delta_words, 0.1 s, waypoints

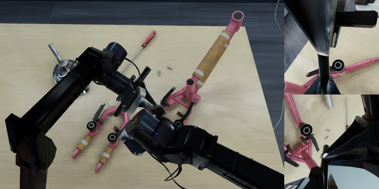R 42 599 284, -7 68 73, -55 -64 54, 16. L 34 631 329, 82 45 -36, -57 58 -59, 11. Camera 849, 0 86 50, 100 0 0

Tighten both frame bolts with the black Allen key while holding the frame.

R left 1 up 1 near 1 tipaway 0 close 16 L near 1 tipaway 0 close 11
